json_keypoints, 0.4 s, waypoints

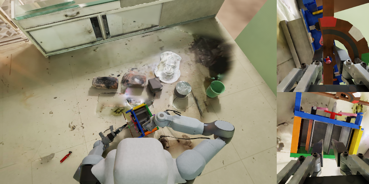R 324 -72 269, 16 26 -95, 74 61 29, 19. L 337 101 124, 62 -78 6, -23 -11 97, 20. Camera 46 15 1509, 41 -2 -91, 0 -100 2
{"right": {"points": [305.0, -104.1, 382.7, 309.5, -84.3, 262.9, 338.1, -60.7, 274.1]}, "left": {"points": [261.8, 194.4, 117.7, 331.9, 98.5, 143.8, 341.1, 103.1, 105.2]}}

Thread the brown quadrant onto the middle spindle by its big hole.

{"right": {"points": [304.8, -103.8, 382.7, 309.0, -84.4, 262.7, 338.2, -60.3, 274.1]}, "left": {"points": [265.4, 188.9, 114.6, 337.0, 93.8, 133.7, 342.9, 96.6, 109.5]}}
